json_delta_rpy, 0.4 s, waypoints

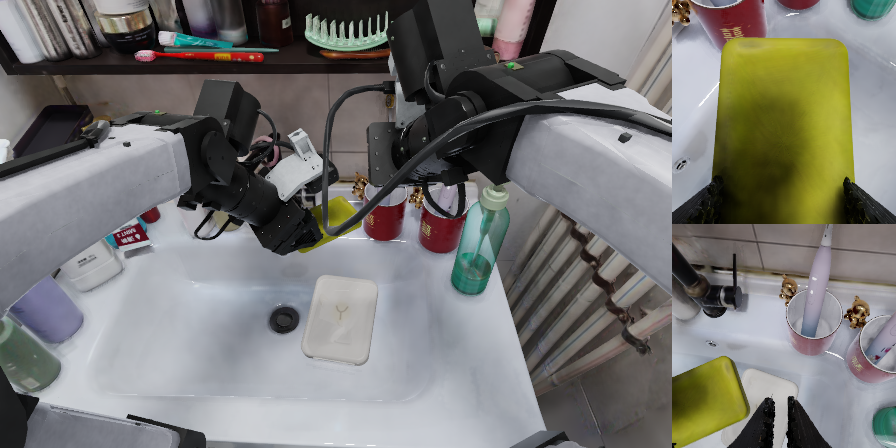R 328 -56 270, 69 19 -70, 17 -98 -9, 9. L 307 64 175, 35 -49 -79, -83 -56 -2, 54. Camera -73 -10 568, 70 6 -71, 5 -100 -3

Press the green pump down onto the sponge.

{"right": {"position": {"x": -21.8, "y": -64.3, "z": 28.6}, "rotation": {"roll": -3.7, "pitch": 1.9, "yaw": -1.0}}, "left": {"position": {"x": 3.0, "y": -38.3, "z": 17.2}, "rotation": {"roll": 0.6, "pitch": 2.3, "yaw": -12.8}, "grip": 0.51}}
